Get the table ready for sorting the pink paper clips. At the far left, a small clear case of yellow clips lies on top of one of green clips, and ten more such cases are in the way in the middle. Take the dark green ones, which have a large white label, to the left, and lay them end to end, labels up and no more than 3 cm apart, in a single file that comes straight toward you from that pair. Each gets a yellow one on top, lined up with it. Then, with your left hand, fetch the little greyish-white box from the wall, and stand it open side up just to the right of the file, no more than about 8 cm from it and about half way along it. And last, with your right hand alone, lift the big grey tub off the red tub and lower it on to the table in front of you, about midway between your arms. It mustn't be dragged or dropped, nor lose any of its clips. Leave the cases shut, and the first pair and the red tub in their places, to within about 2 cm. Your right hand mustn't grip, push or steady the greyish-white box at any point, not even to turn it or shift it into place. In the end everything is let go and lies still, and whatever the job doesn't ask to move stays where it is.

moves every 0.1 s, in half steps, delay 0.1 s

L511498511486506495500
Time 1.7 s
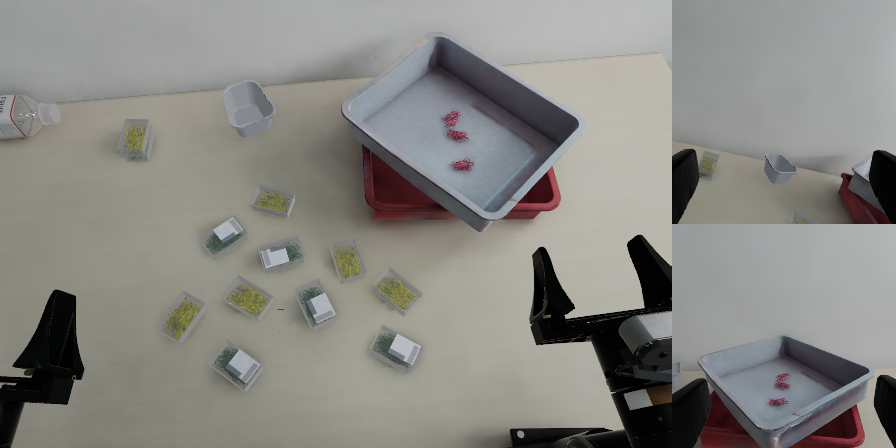C561 R565616309487498599599500513100 L424608293510491599594467488100

L520496524471510488500
L531496535459514484500
L537496539456514480500
L542504544453514482500
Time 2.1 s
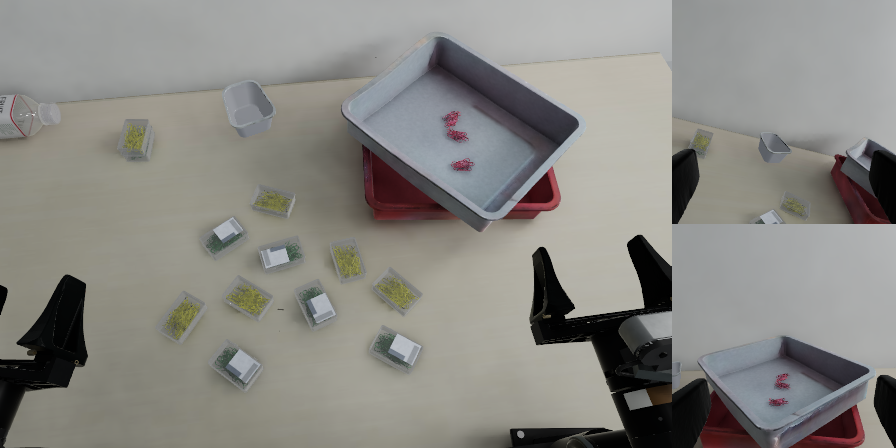C561 R565616309487498599599500513100 L428608298516508598591461489100

L544508544451512482500
L550514546451510486500
L552516547451508486500
L558522547449506490494
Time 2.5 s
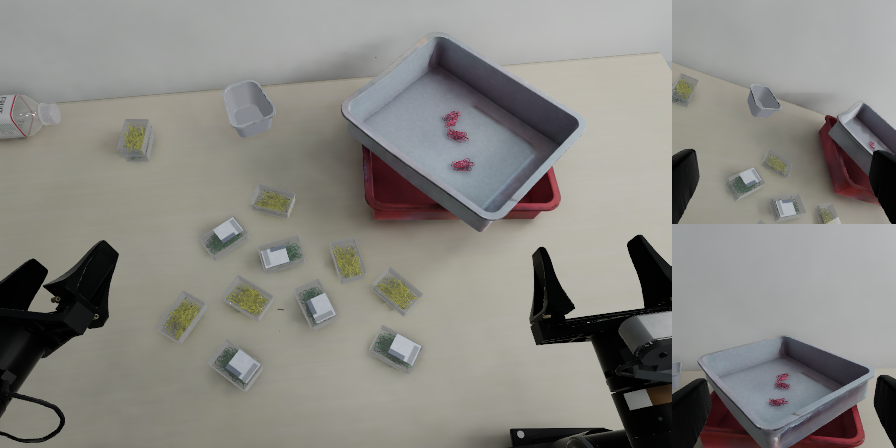C561 R565616309487498599599500513100 L435610306524533591586450495100

L562528547450506494494
L564534546450504498490
L565538544452504500493
L567544538454502500490
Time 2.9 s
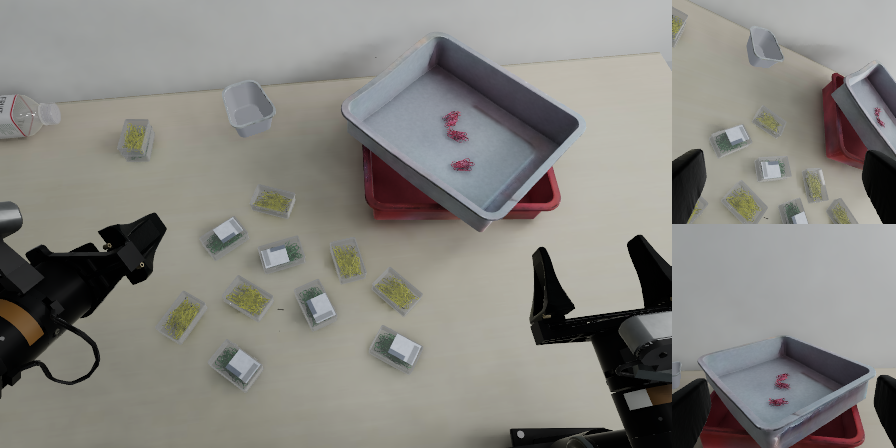C561 R565616309487498599599500513100 L446616314528556578585448507089

L567546536456500502493
L568552528458498502491
L568554526459498505493
L567558520461498507490
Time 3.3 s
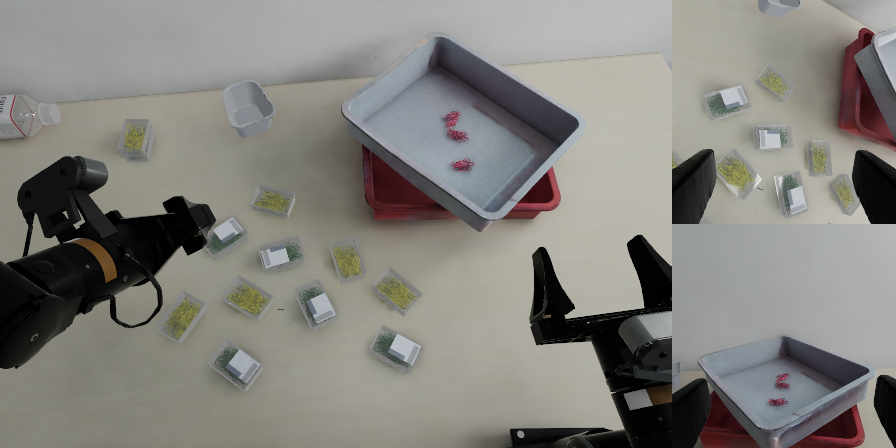C561 R565616309487498599599500513100 L456625320526574562587454519077

L567558516463496509493
L565562510465496511491
L564566505467494511493
L560566503469494513500
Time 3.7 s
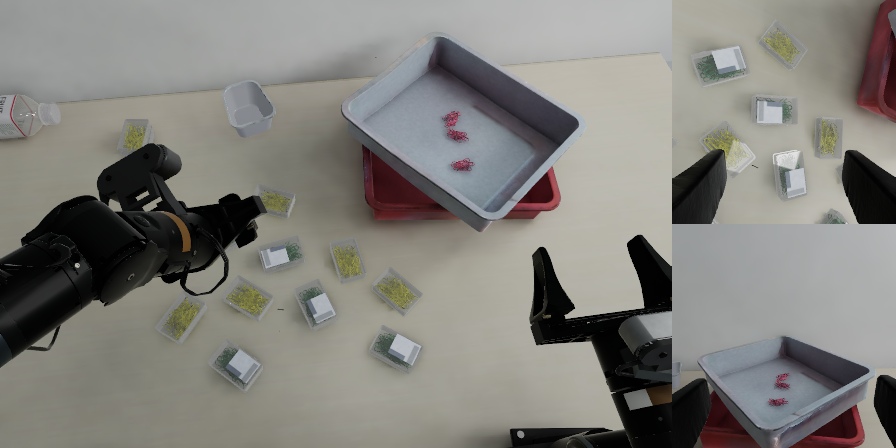C561 R565616309487498599599500513100 L467635322521586546588463529065

L556568499471494516500
L555568495473494516500
L553568492472496518500
L549570488474496518500
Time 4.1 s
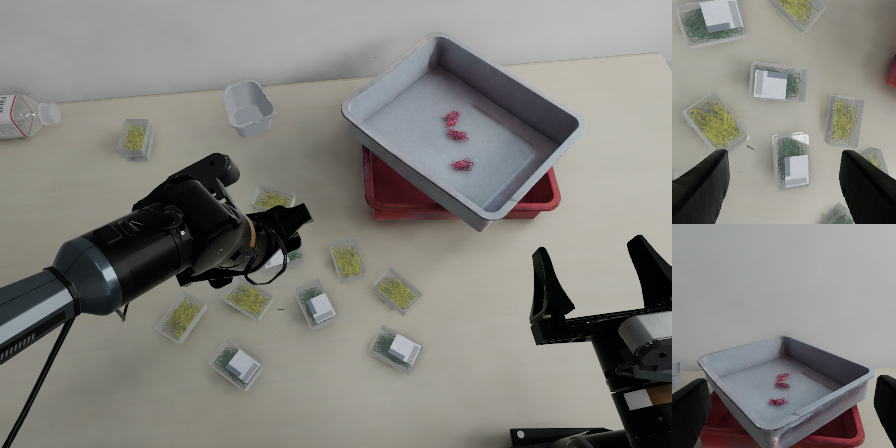C561 R565616309487498599599500513100 L477647322512594532590476536064

L545570486476496518500
L540564483481494516500
L531550485485494515500
L523540484487496513500
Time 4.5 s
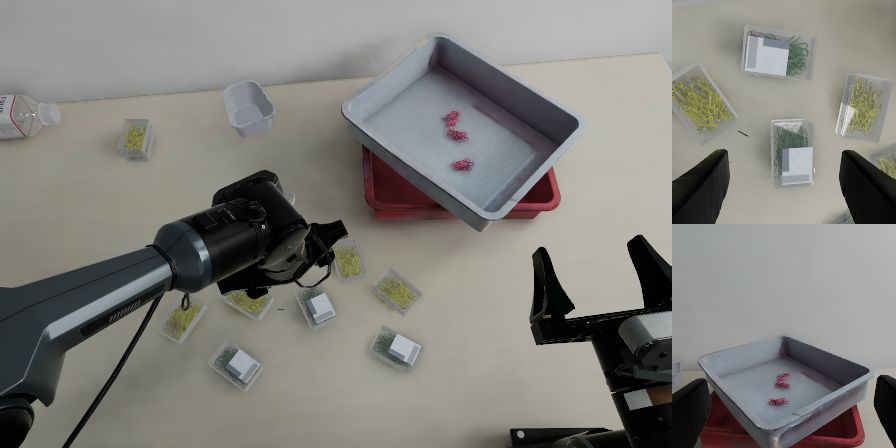C561 R565616309487498599599500513100 L483656320504597523591487540064

L517534485489496511500
L513530487491498509500
L511526489493498509500
L511522489493498507500
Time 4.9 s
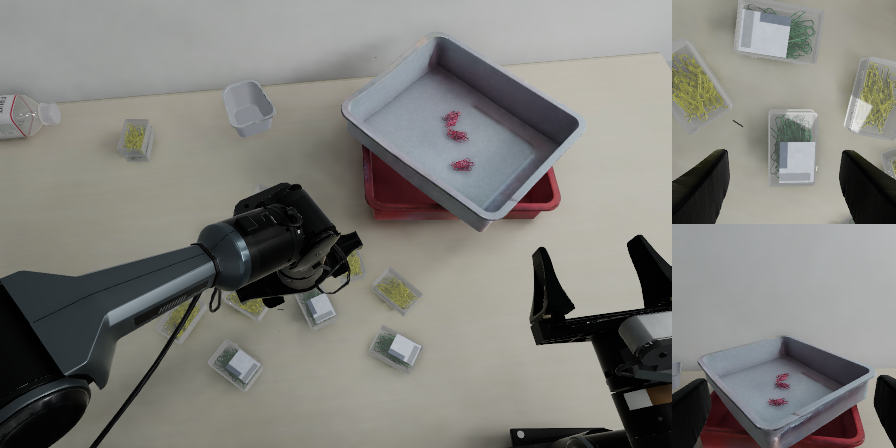C561 R565616309487498599599500513100 L486662318498599517591494542064

L509518491495498508500
L507516491495498508500
L507516491495498508500
L507516493496500506500
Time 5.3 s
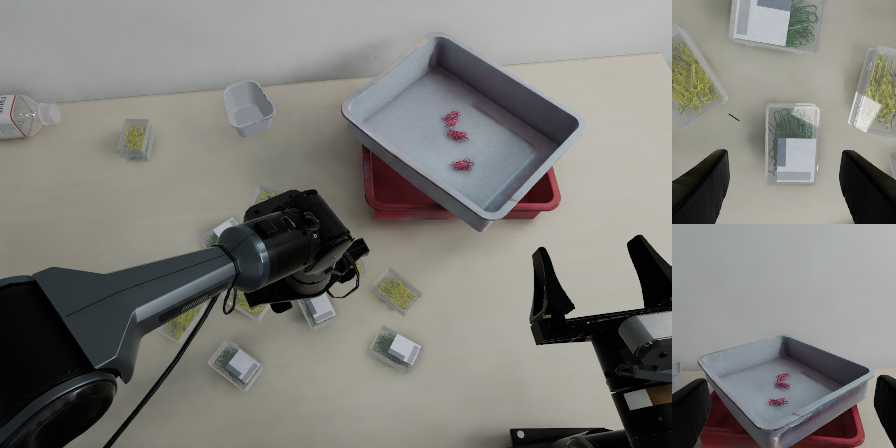C561 R565616309487498599599500513100 L488665317495599515590498543064

L505512492496500506500
L501506494
L501504494
L500502496
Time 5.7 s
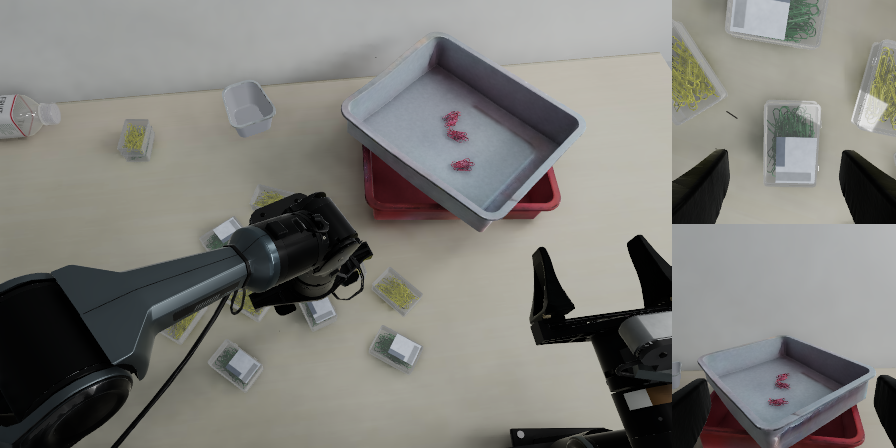C561 R565616309487498599599500513100 L488666317494599514590500543064

L500502496
L501502494
L498502496
hold
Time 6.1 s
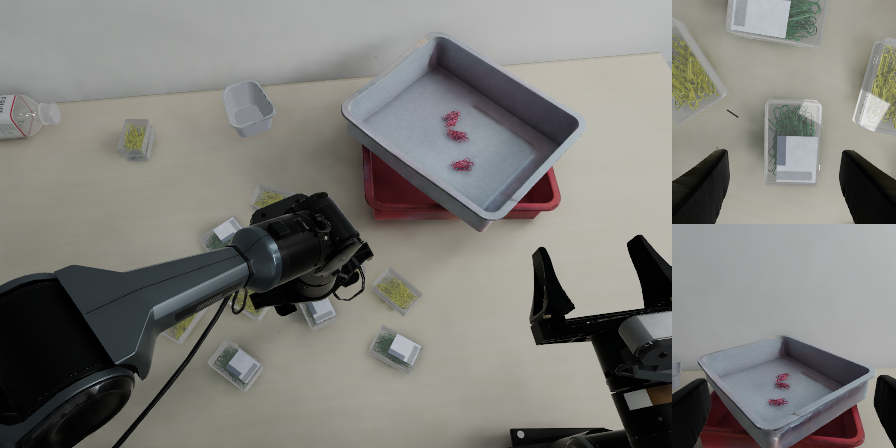C561 R565616309487498599599500513100 L488666317493599513590501543064

hold
hold
L506524501
L512550499502502500500
L514568501
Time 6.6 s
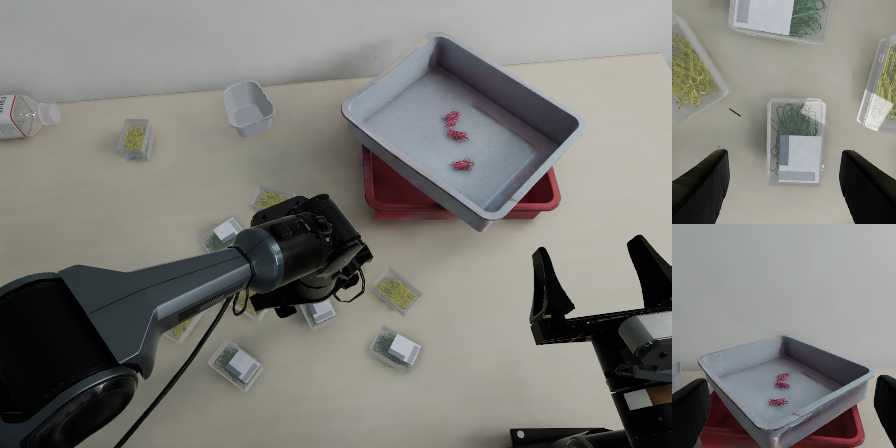C561 R565616309487498599599500513100 L488669316492599512590503543064

L514576503
L506558502
L502538502
L502518502
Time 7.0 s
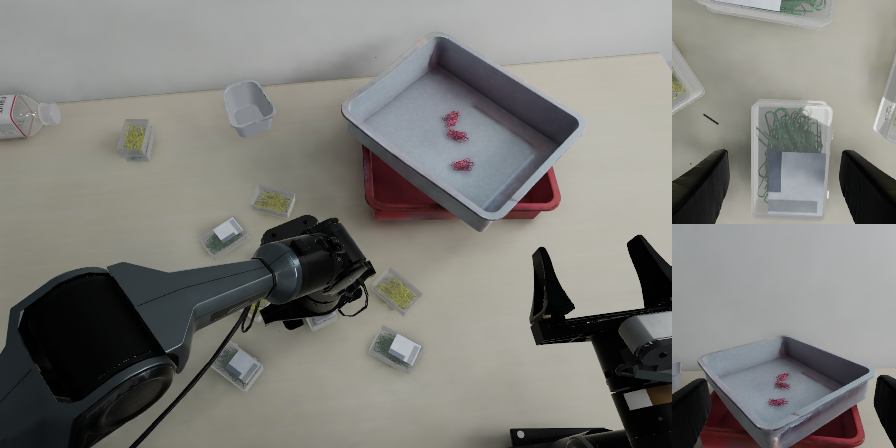C561 R565616309487498599599500513100 L490679316492599513590502543064

L502510502
L500506502500502498491
L500506502500502498491
L498504502500502500495
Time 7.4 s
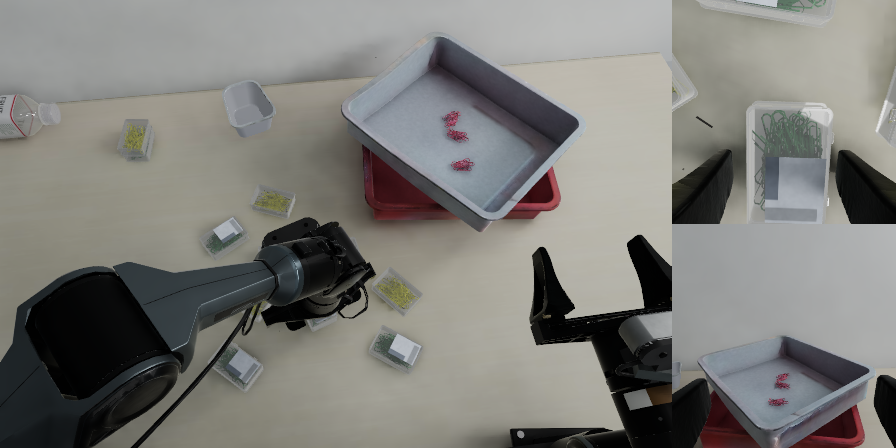C561 R565616309487498599599500513100 L490680316492599513590502543056

L498504502
L498504500
hold
L498502502500502500460
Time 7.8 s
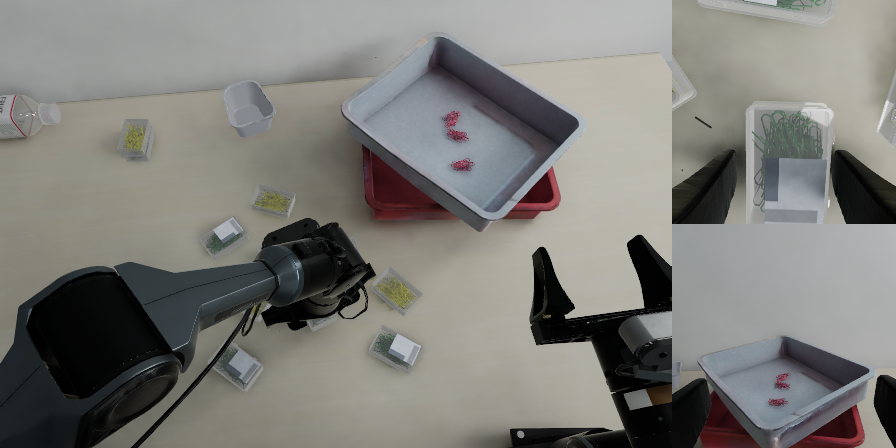C561 R565616309487498599599500513100 L490680316492599513590501543056

L498500502500502500460
L498500502500500500460
L500500500500500500460
L500500500500500500460
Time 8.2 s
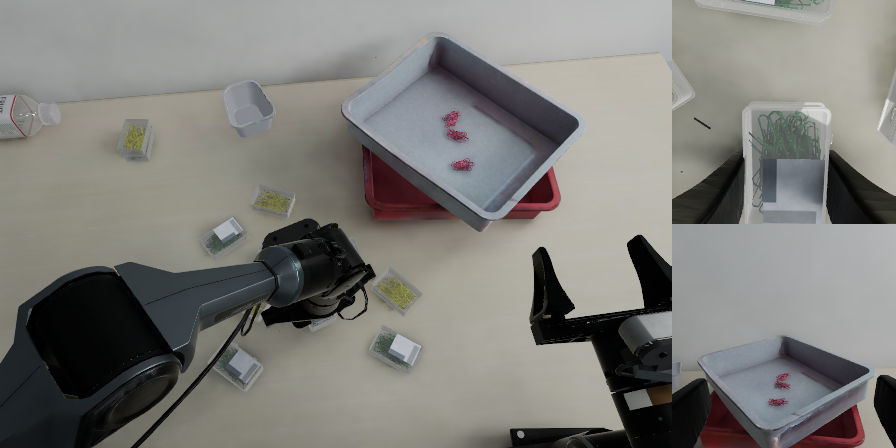C561 R565616309487498599599500513100 L490680316493599513591501542042

L500480500
L500460500
L491436507
L483414515
L487430515
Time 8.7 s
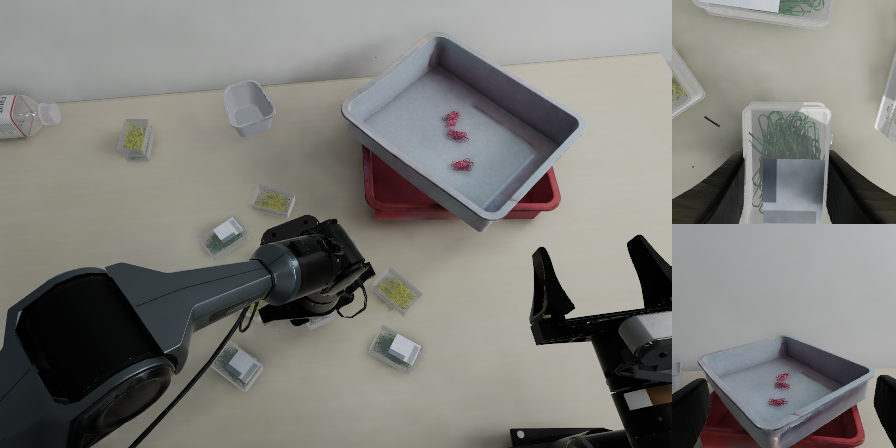C561 R565616309487498599599500513100 L489675317492599513591502541042

L493454509
L500476502
L504484500
L504484500
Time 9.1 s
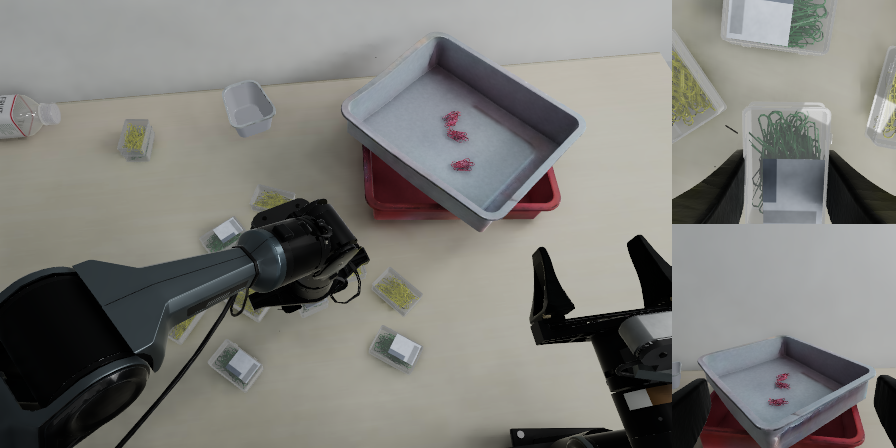C561 R565616309487498599599500513100 L487671318492599513591502541042

L506484501
L504486500
L504490500
L502494500
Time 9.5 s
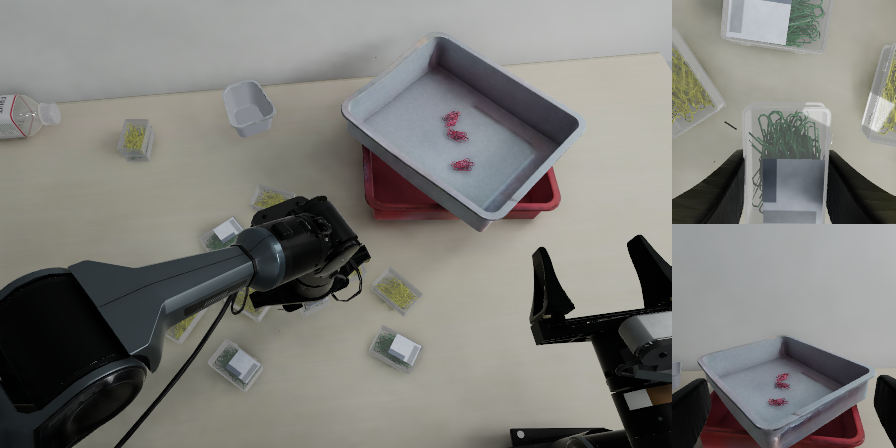C561 R565616309487498599599500513100 L488669318493599513591501542042

hold
hold
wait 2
L481500512
L464500525
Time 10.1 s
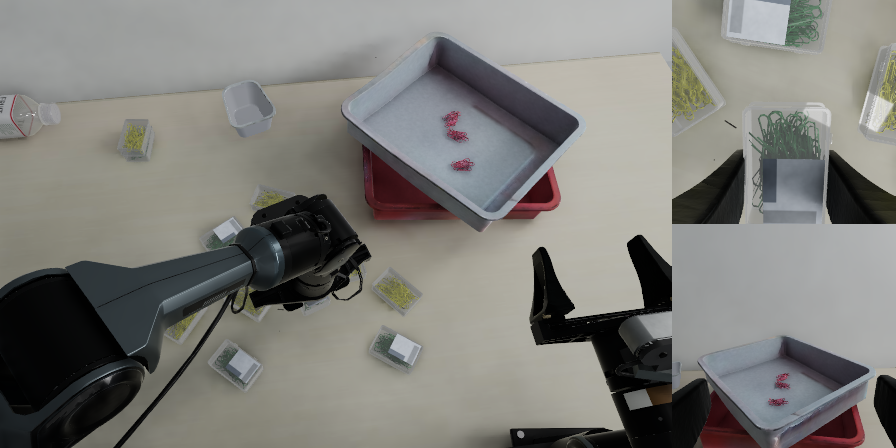C561 R565616309487498599599500513100 L488669318493599513591501541042

L442500539500506500490
L428502546500510500490
L426502546500512500490
L428502548502514498490
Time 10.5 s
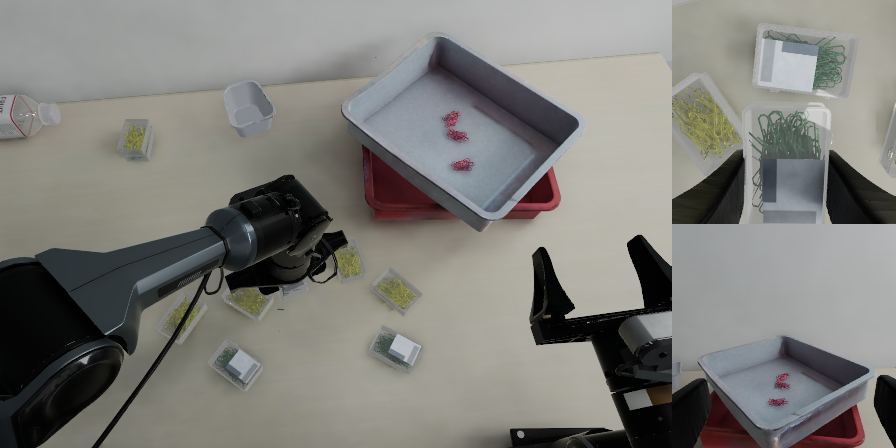C561 R565616309487498599599500513100 L477668325492599512592502539042

L430502548502514498490
L432502548502516498490
L430504548500516498490
L430504548500516498490
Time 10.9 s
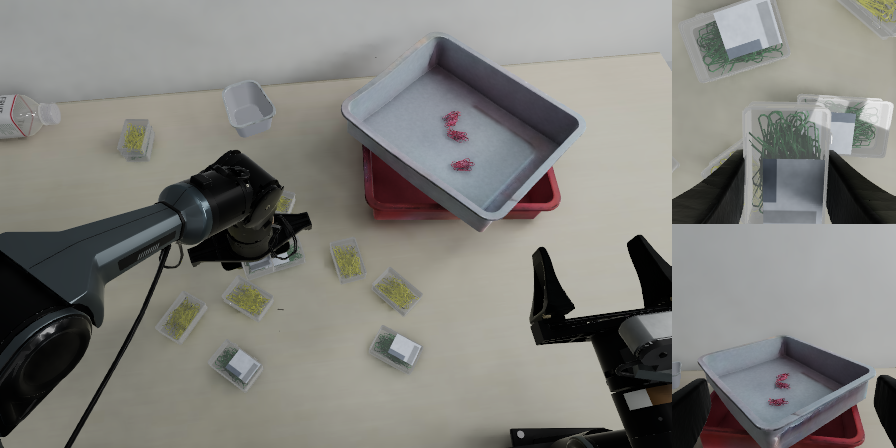C561 R565616309487498599599500513100 L465668333494599513595502531042

L430502546500514498490
L432502550502514498490
L431500552502516498490
L435502555502516498490
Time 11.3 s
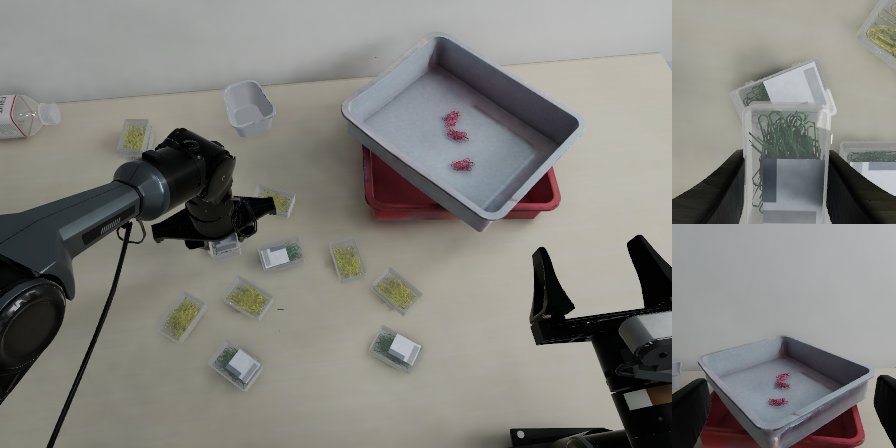C561 R565616309487498599599500513100 L453667341496599513597501524042

L433506555502516500490
L431510552500514500490
L432510548500514500490
L430510548498514500490
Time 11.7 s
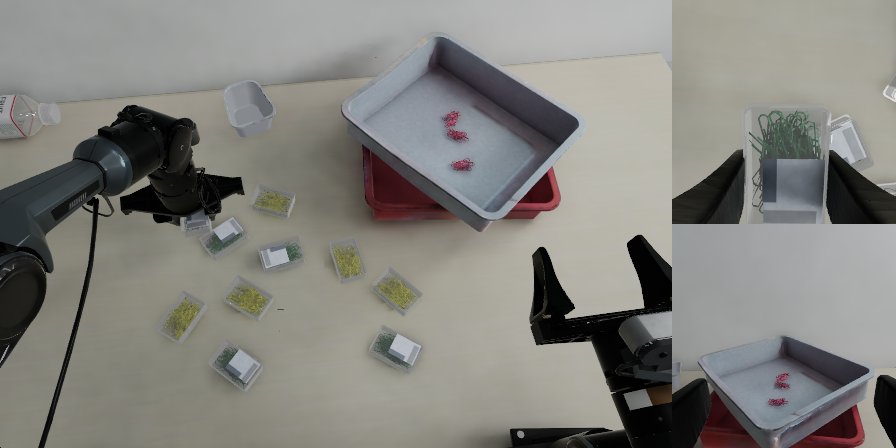C561 R565616309487498599599500513100 L442666350498599515599500517042

L428510546498516500490
L430512544498514500490
L428512544496514500490
L432512542496514500490
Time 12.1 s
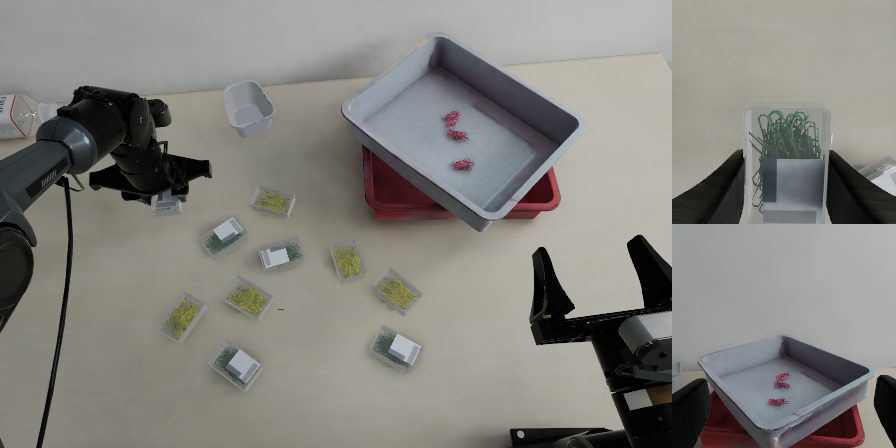C561 R565616309487498599599500513100 L430666358499599515600499509042

L438510539498514500490
L453512528498510500490
L464512523498506500490
L470512520
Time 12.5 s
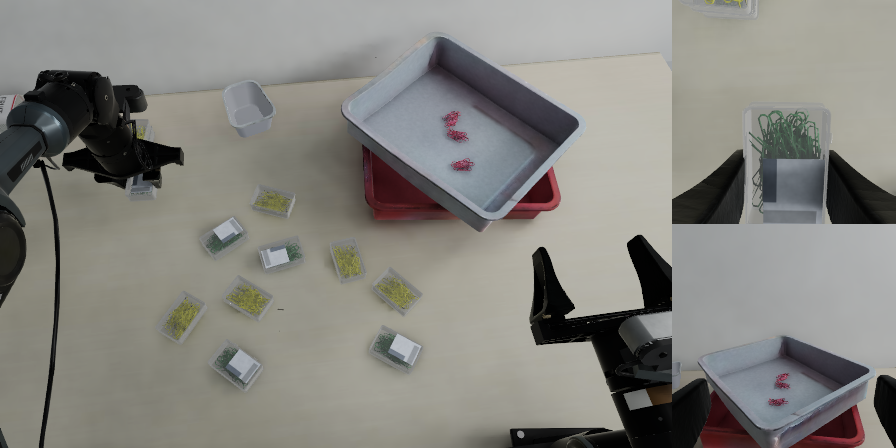C561 R565616309487498599599500513100 L421665364500599515600499504042

L474512518496504500490
L479512514
L479514510
L481514508
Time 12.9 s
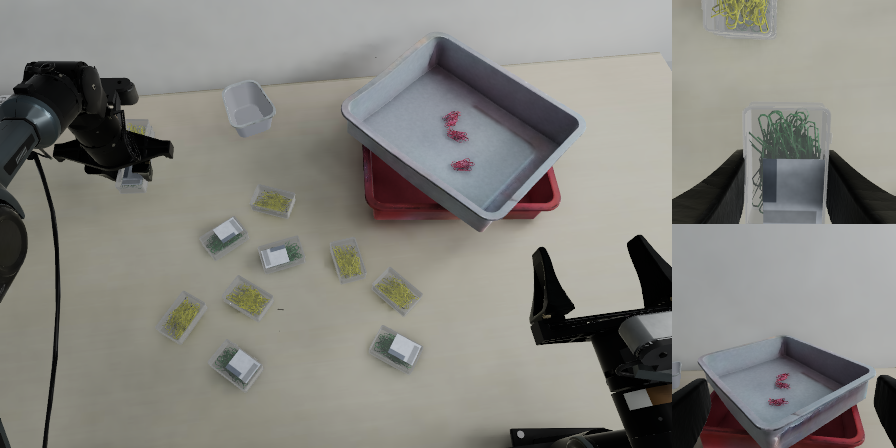C561 R565616309487498599599500513100 L417665367500599514600499501042

L483514509
L485512509
L487512509
L492512505
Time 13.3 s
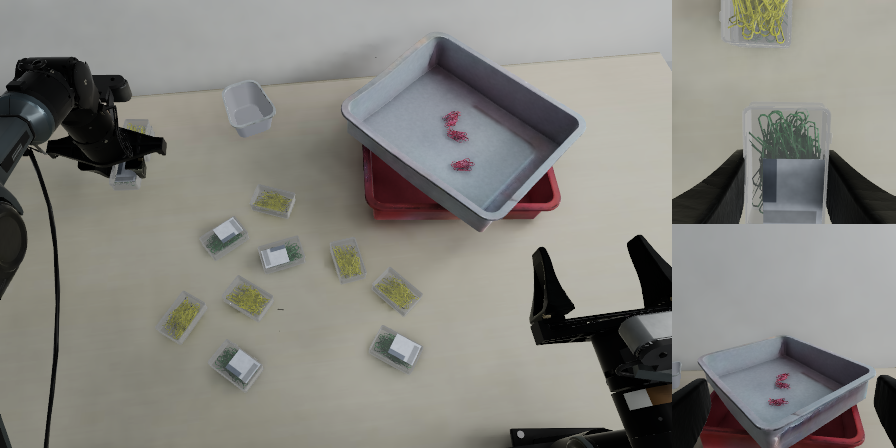C561 R565616309487498599599500513100 L415665369500599514600499501042

L496514502
L498514500
L500514500
L500514500
L498512500
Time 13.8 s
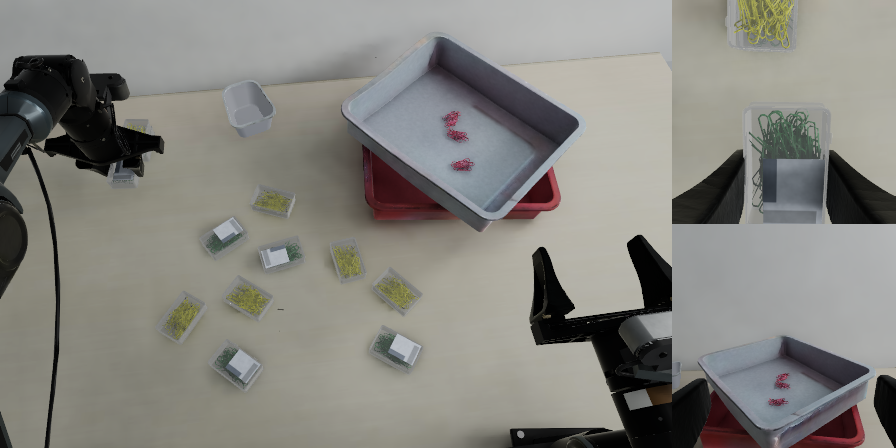C561 R565616309487498599599500513100 L415666369500599514600499501042

L498510500
L500506500
hold
hold
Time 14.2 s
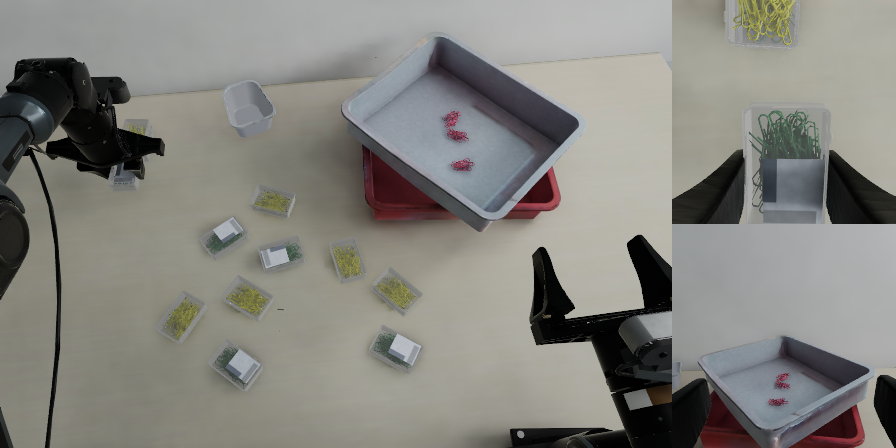C561 R565616309487498599599500513100 L414667369501599513600499502042

hold
L491516513
L482528523
L482528523
L485530513
L491528509
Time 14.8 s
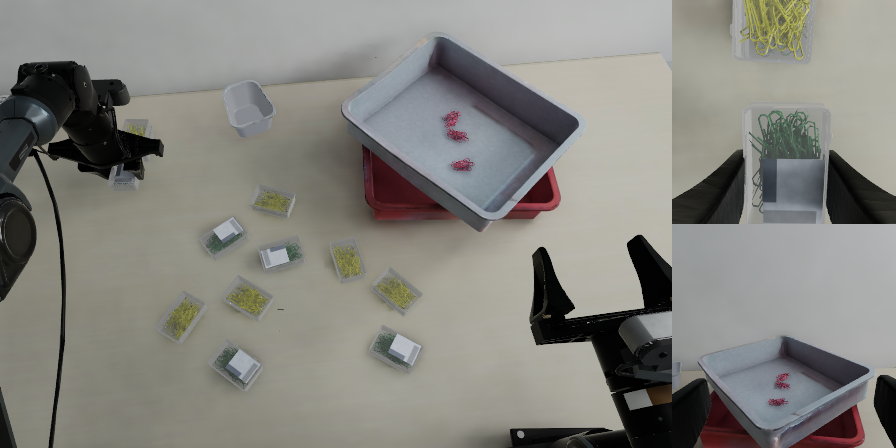C561 R565616309487498599599500513100 L412672371501599512600499502042

L495528508
L497526508
L498522506
L498520504
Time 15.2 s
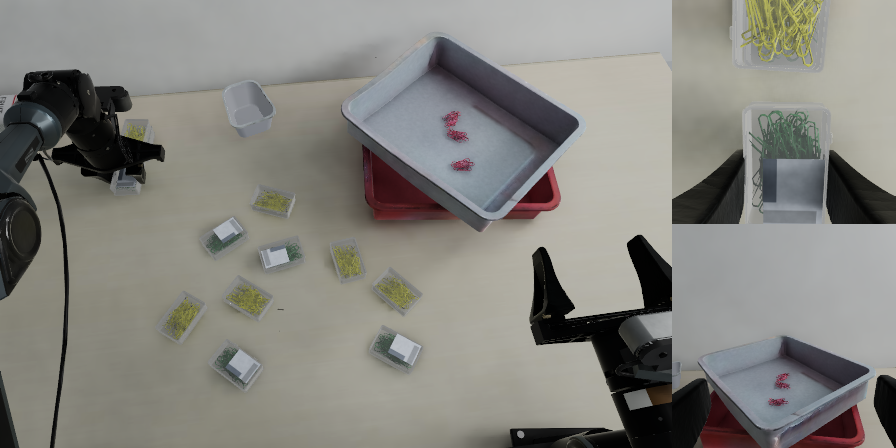C561 R565616309487498599599500513100 L412676372501599513600499502042

L498520502
L498522502
L498520502
L498516500500502500522
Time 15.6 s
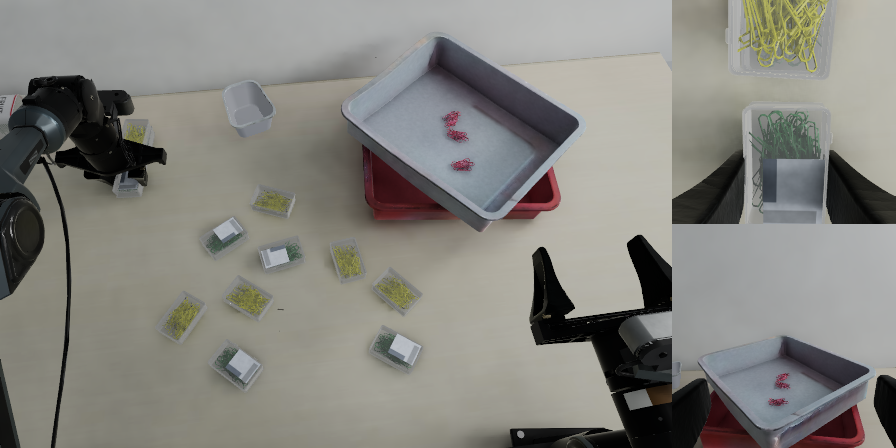C561 R565616309487498599599500513100 L411679373501599513600499502042

L498510500500502500522
L498504500500502500519
L498504498
L498504498
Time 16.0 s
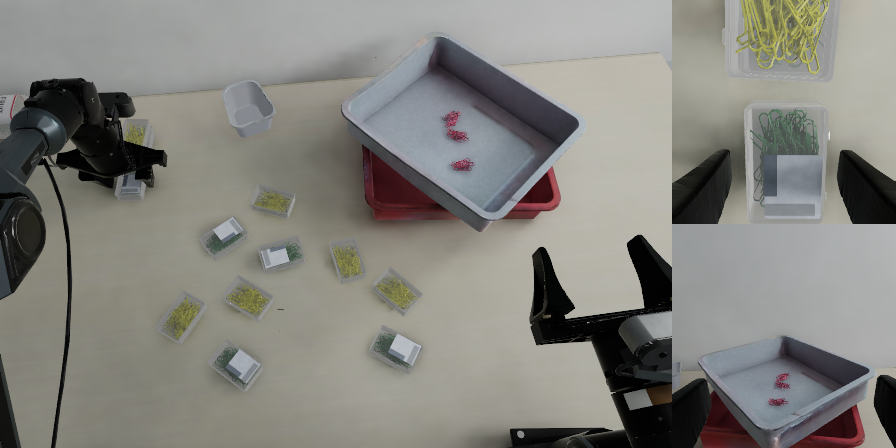C561 R565616309487498599599500513100 L411679373501599513600499501062

L500504498
L500504498
hold
hold
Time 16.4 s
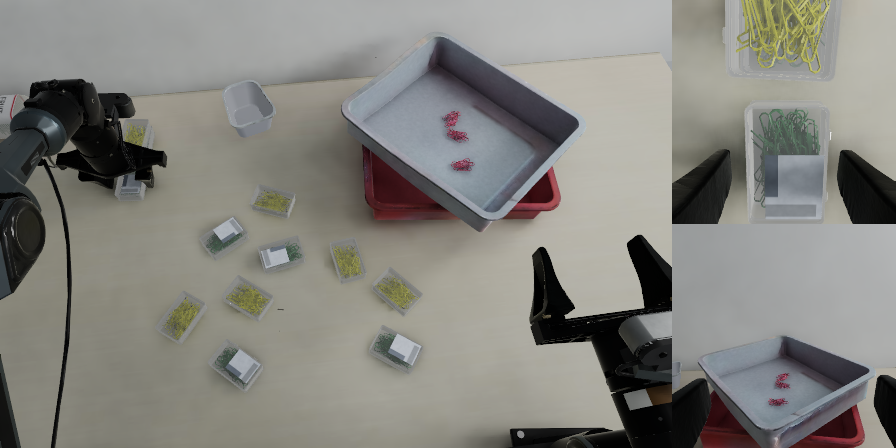C561 R565616309487498599599500513100 L411680373501599513600499501062

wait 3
L500478500
L500454500
L519442488500506500500
L538432477502512500500
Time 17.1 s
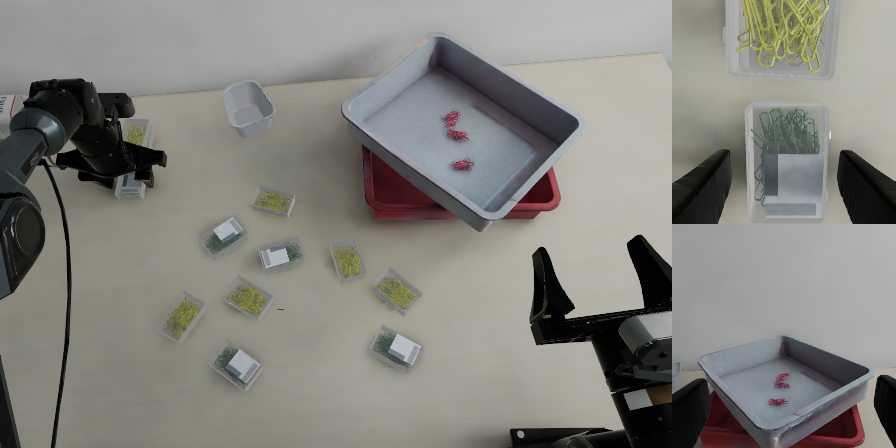C561 R565616309487498599599500513100 L411677372501599512600499500062

L557446467502526500500
L574466460502540500500
L580482459502548500500
L580486461502552500500
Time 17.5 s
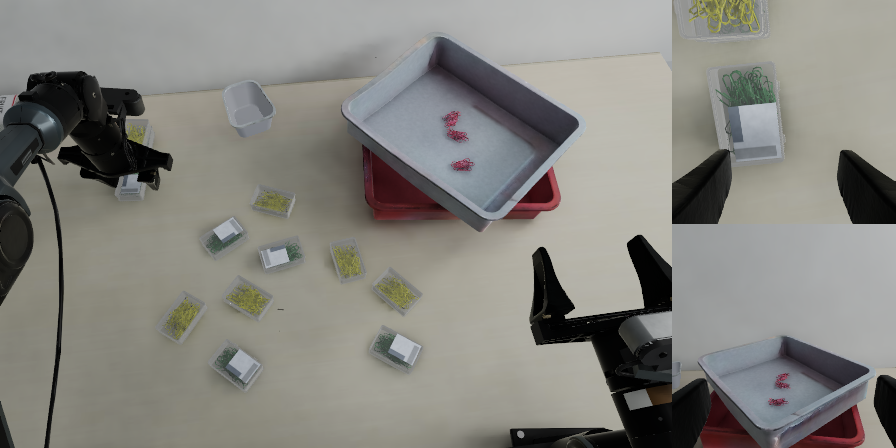C561 R565616309487498599599500513100 L421672366503599511599499483062

L577486462504552500500
L575486464504552498500
L575486464504552498500
L575486462504552498500
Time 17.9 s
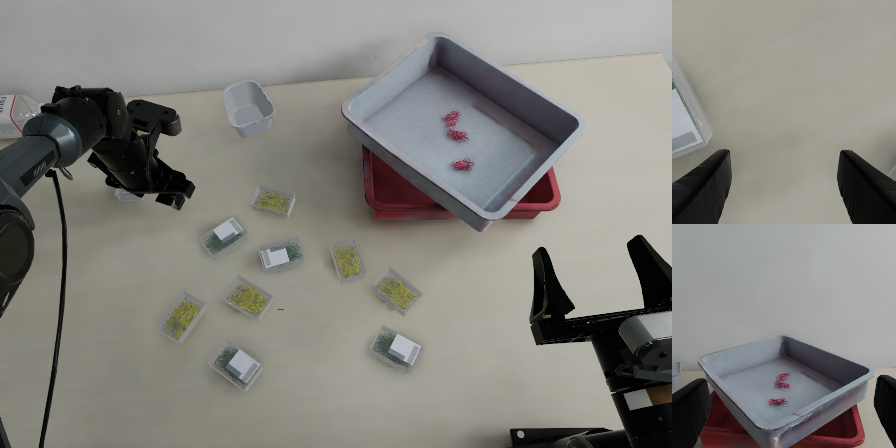C561 R565616309487498599599500513100 L433671359507599510590498456062

L578486460504552500500
L575488462504550500500
L554488474504534498500
L548488478502530498500
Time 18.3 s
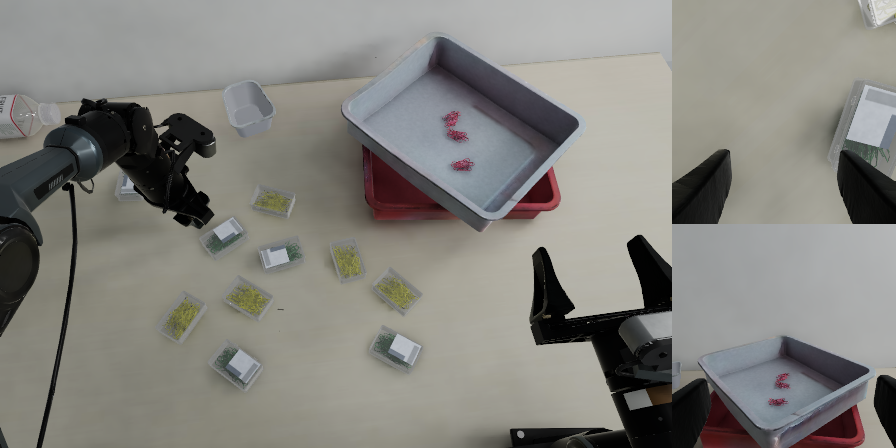C561 R565616309487498599599500513100 L443671353510599508577497436062

L542488479502528498500
L544488480502528500500
L540488481502524500500
L533488485504518500500
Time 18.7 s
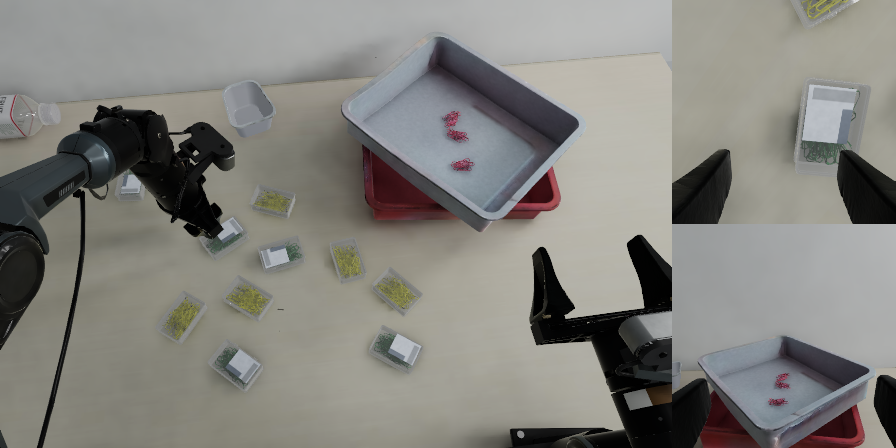C561 R565616309487498599599500513100 L450671349511599506566497425062

L527488486504512498500
L525490490502508498500
L523490492502506498500
L523490490502506500500
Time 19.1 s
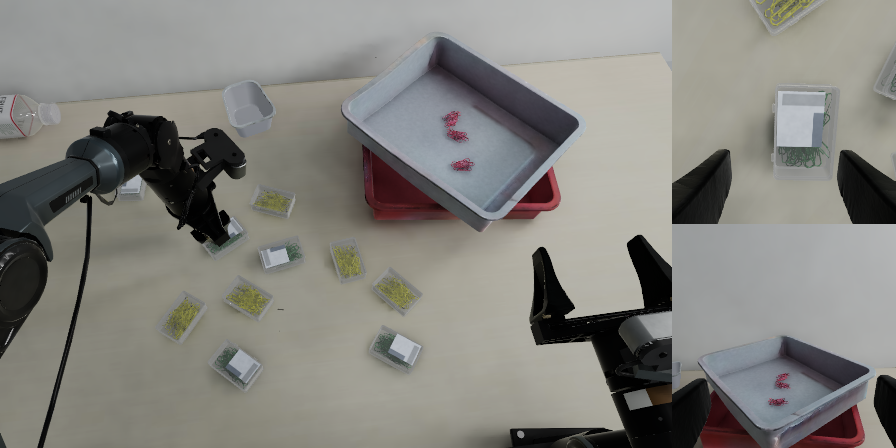C561 R565616309487498599599500513100 L453671347512599506562497421062

L523490490502506500500
L521488492502506500500
L514488495
L510490499
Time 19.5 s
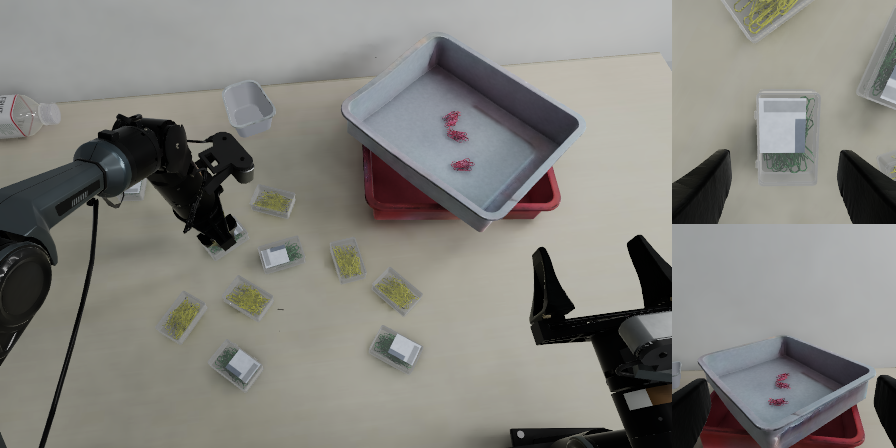C561 R565616309487498599599500513100 L456670346512599505560497420062

L506490499
L506490499
L506490499
L506490501
L506492501
L502494500
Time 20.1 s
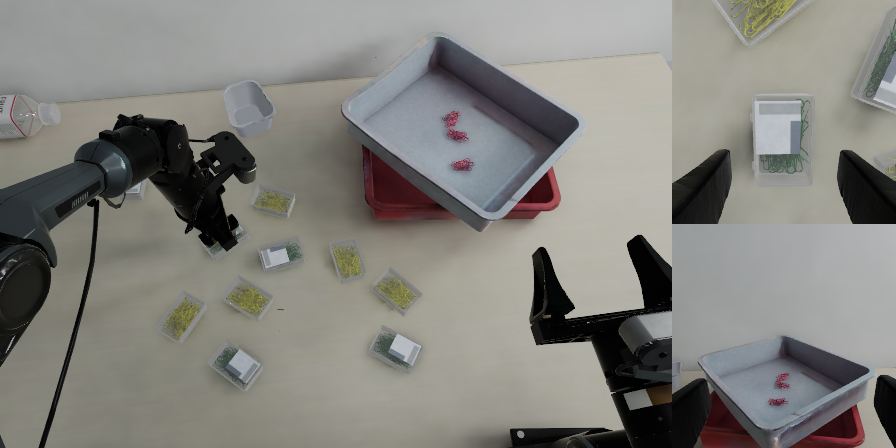C561 R565616309487498599599500513100 L456670346512599506559497419062

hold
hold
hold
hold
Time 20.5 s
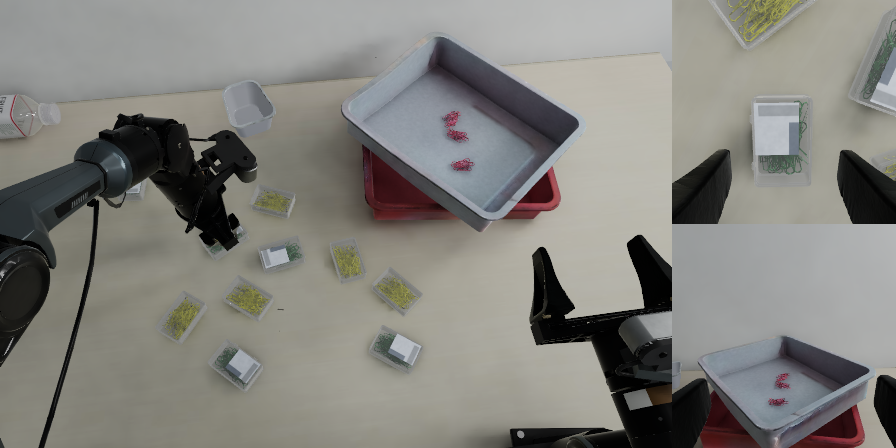C561 R565616309487498599599500513100 L457669346513599506559498419062

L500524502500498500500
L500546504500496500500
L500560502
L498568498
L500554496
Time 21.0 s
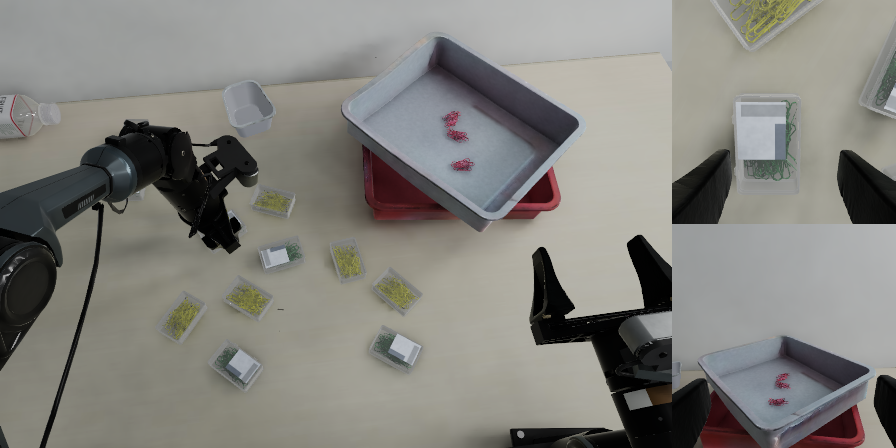C561 R565616309487498599599500513100 L456675346512599508560499420062

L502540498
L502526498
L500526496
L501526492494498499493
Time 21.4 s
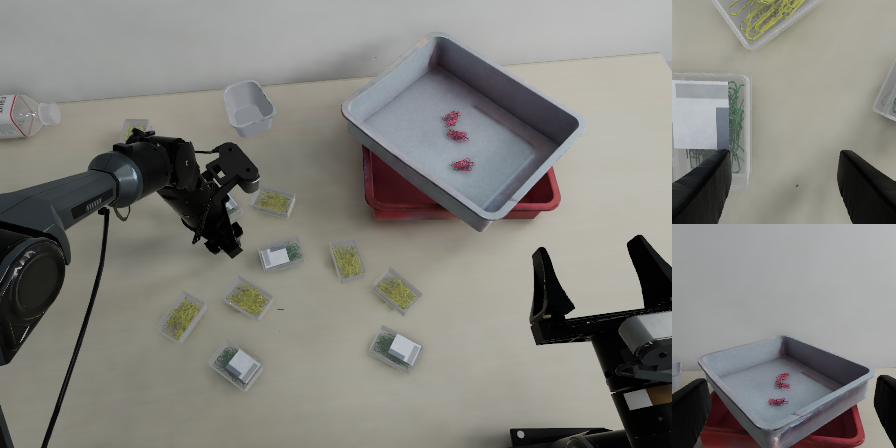C561 R565616309487498599599500513100 L456677347512599510560500420062

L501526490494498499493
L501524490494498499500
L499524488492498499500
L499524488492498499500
